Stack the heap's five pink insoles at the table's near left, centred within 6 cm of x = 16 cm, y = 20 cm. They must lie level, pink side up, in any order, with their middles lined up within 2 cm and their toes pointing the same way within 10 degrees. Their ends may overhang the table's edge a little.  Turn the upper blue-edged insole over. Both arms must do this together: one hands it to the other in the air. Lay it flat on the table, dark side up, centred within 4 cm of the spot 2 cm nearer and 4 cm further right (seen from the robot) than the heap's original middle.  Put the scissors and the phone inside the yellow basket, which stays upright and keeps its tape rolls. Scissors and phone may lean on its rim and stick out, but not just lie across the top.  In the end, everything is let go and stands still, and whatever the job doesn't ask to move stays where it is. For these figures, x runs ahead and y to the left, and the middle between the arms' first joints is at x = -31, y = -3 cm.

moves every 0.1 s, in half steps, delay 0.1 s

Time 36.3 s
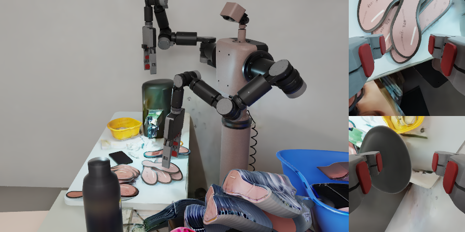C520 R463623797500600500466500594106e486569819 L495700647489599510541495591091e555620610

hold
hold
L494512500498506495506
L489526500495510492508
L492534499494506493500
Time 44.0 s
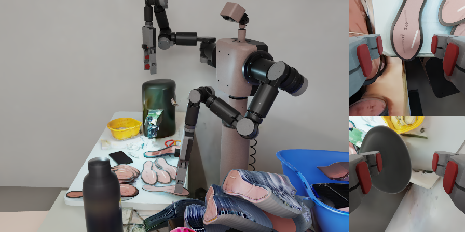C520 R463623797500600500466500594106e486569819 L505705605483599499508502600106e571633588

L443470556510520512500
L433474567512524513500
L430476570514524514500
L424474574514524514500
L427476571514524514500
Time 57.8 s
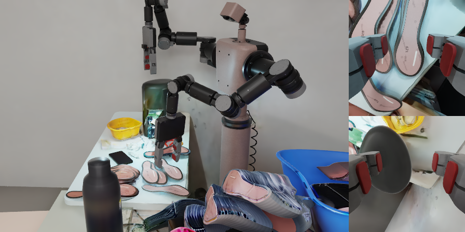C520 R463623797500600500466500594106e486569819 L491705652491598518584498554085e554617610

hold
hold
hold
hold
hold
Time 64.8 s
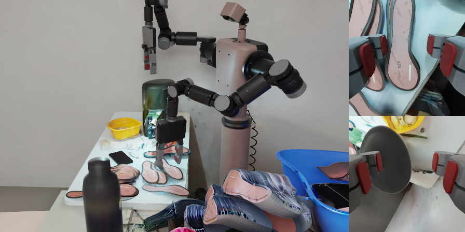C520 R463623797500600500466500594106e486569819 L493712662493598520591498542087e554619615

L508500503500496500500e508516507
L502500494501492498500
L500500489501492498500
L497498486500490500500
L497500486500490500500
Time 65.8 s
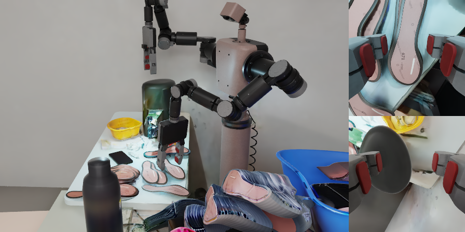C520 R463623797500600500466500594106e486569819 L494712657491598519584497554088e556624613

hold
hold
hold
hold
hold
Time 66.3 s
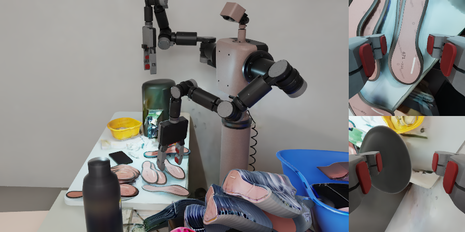C520 R463623797500600500466500594106e486569819 L494712657491598519584497555085e556624613

hold
hold
hold
hold
hold
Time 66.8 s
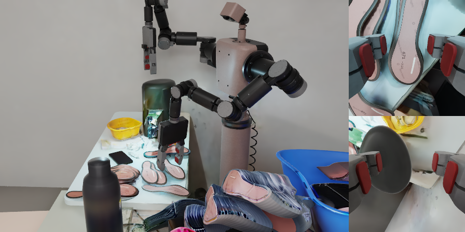C520 R463623797500600500466500594106e486569819 L494712657491598519584497555088e556624613

hold
hold
hold
hold
hold
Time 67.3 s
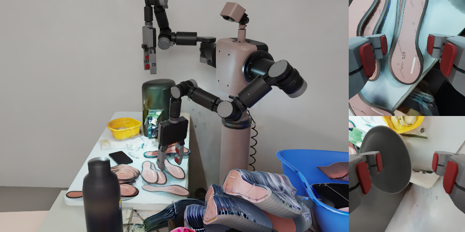C520 R463623797500600500466500594106e486569819 L494712657491598519584497555086e556624613

hold
hold
hold
hold
hold
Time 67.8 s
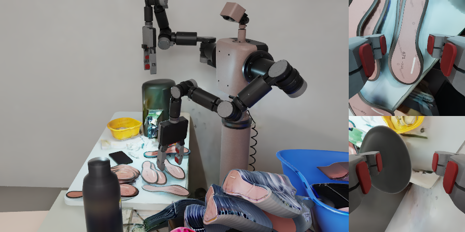C520 R463623797500600500466500594106e486569819 L494712657491598519584497555087e556624613

hold
hold
hold
hold
hold
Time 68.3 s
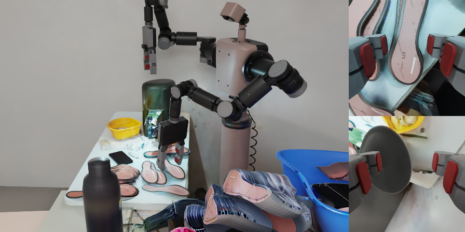C520 R463623797500600500466500594106e486569819 L494712657491598519584497555088e556624613

hold
hold
hold
hold
hold
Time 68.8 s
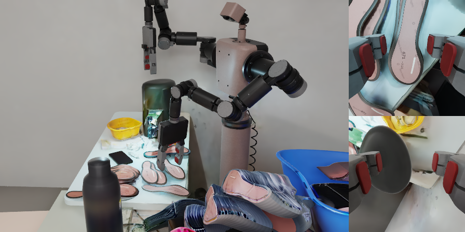C520 R463623797500600500466500594106e486569819 L494712657491598519584497555085e556624613

hold
hold
hold
hold
hold
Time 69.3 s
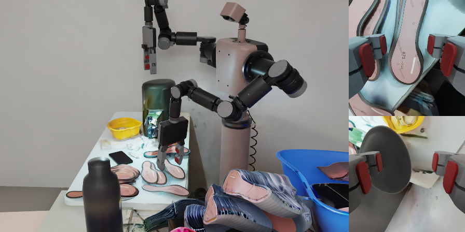C520 R463623797500600500466500594106e486569819 L494712657491598519584497555088e556624613

hold
hold
hold
hold
hold
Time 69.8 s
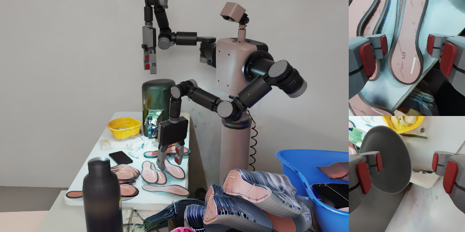C520 R463623797500600500466500594106e486569819 L494712657491598519584497555088e556624613

hold
hold
hold
hold
hold
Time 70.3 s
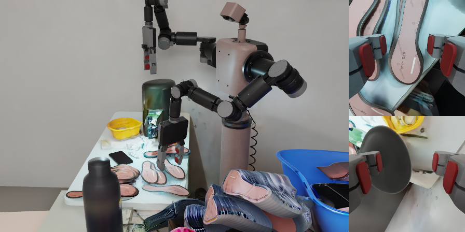C520 R463623797500600500466500594106e486569819 L494712657491598519584497555085e556624613

hold
hold
hold
hold
hold
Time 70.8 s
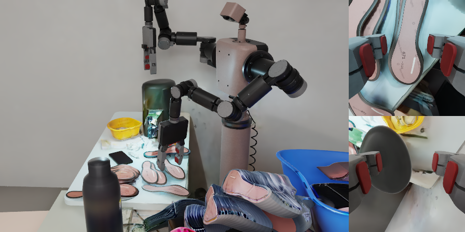C520 R463623797500600500466500594106e486569819 L494712657491598519584497555088e556624613

hold
hold
L497506497500498500496
L494512493500498500495
L496514494
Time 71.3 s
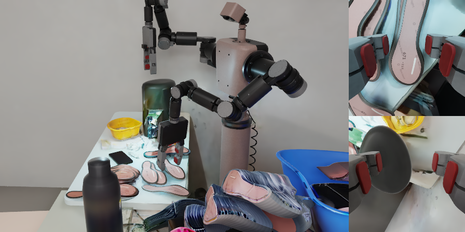C520 R463623797500600500466500594106e486569819 L493713657491598519583497555081e556624613

L499512497
L500510500
L500510500
L500506500498500499477
L501502498498500499474
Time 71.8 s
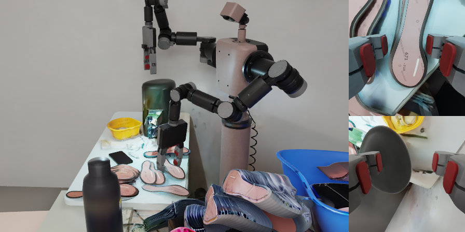C520 R463623797500600500466500594106e486569819 L493716655491598518583497556065e557624613

hold
L500500500500500500512
hold
L500500500500500500514
hold
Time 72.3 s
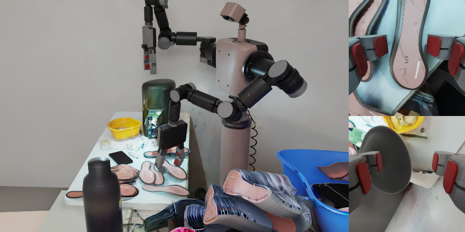C520 R463623797500600500466500594106e486569819 L493716655491598518583497556055e557624613

hold
L499500502500502500506
L500500500500500500505
hold
hold
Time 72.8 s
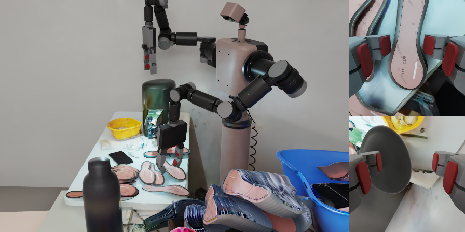C520 R463623797500600500466500594106e486569819 L493716655491598518583498556056e556624613

L499500502500500500505
L500500500500500500505
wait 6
L500478500
L499456502
L498454499
L498456499
L497476501
L497494501
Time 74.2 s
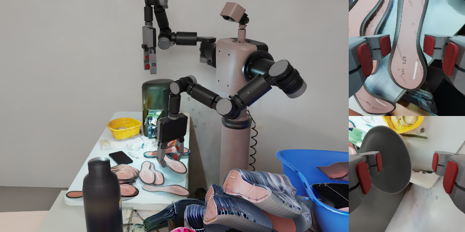C520 R463623797500600500466500594106e486569819 L493706655491598518583498556056e555621612

hold
hold
L499494480500494500500
L497488463500486500500
L492480435499474502500
L492472412497466501500
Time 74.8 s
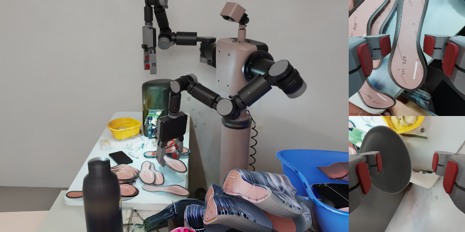C520 R463623797500600500466500594106e486569819 L492703648488598517576498565056e556621608

L490480398498462499500
L489488391500458500500
L490500388497456501500
L491512390497458501500
L493518402498462499500
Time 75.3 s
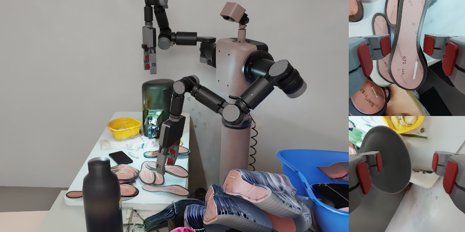C520 R463623797500600500466500594106e486569819 L490701620483598510546499589056e560624598

L493520414498466499500
L496534445500480500500
L499546474500490500500
L502542488
L501534498
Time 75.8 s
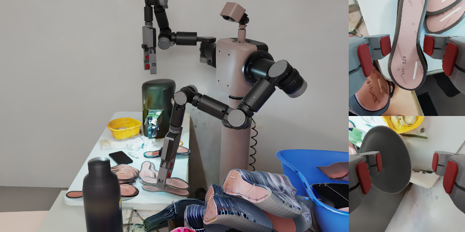C520 R463623797500600500466500594106e486569819 L488710607481598506529500596056e564627594

L503524499
L503518499
L500510500500502500529
L500502500500500500529
L501500498500500500508
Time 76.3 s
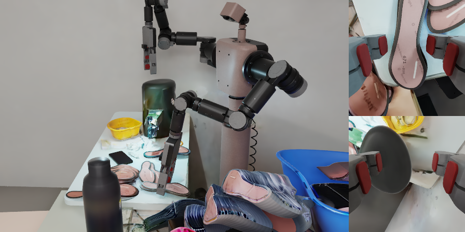C520 R463623797500600500466500594106e486569819 L488714607481598506530500595084e565629594

hold
hold
L500500500500500500505
hold
hold
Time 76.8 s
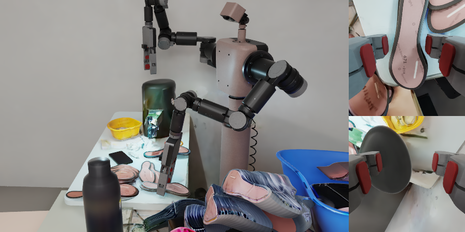C520 R463623797500600500466500594106e486569819 L488714607481598506530500596077e565629594

L500500500500500500505
hold
hold
L502500501500500500507
hold
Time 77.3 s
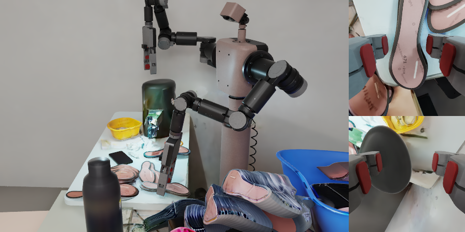C520 R463623797500600500466500594106e486569819 L488714607481598506530500595081e565629594

hold
L500500500500500500505
hold
hold
L500500500500500500505
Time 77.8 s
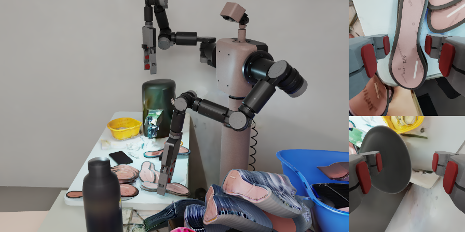C520 R463623797500600500466500594106e486569819 L488714607481598506530500595082e565629594

hold
hold
L500500500500500500505
hold
hold
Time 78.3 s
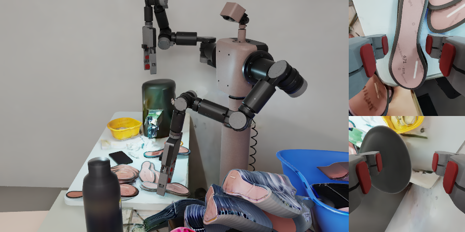C520 R463623797500600500466500594106e486569819 L488714607481598506530500595080e565629594

hold
hold
hold
hold
hold
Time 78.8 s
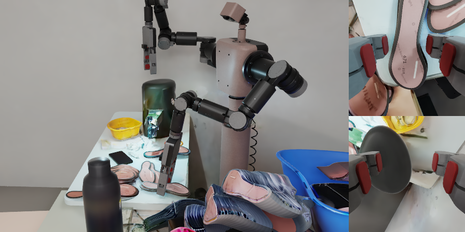C520 R463623797500600500466500594106e486569819 L488714607481598506530500595082e565629594

hold
hold
hold
hold
hold
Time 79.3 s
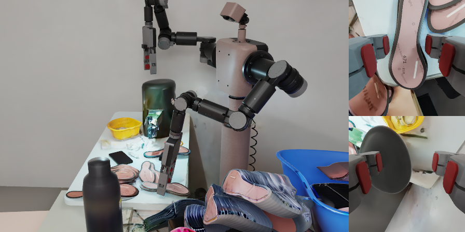C520 R463623797500600500466500594106e486569819 L488714607481598506530500595081e565629594

hold
hold
hold
hold
hold
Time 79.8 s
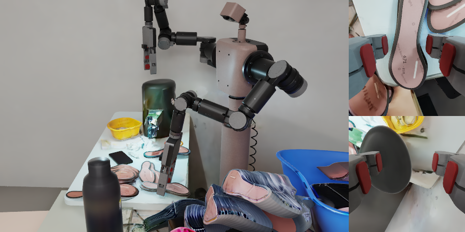C520 R463623797500600500466500594106e486569819 L488714607481598506530500595078e565629594

hold
hold
hold
hold
hold
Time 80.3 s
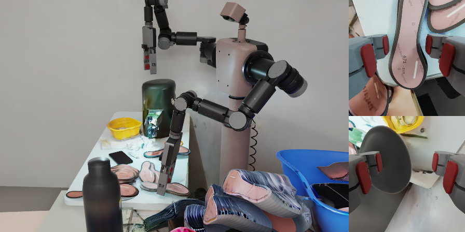C520 R463623797500600500466500594106e486569819 L488714607481598506530500595081e565629594

hold
L503480499
L507460498
L502446505501502503526
L498440512503502503528
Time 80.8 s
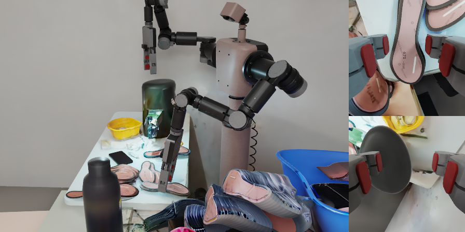C520 R463623797500600500466500594106e486569819 L490707607481598506531500595099e564627593

L476452538508508507508
L455466560514514514500e492484499
L445470576518516515500e491488501
L443472581518516515500
L442472583518516515500
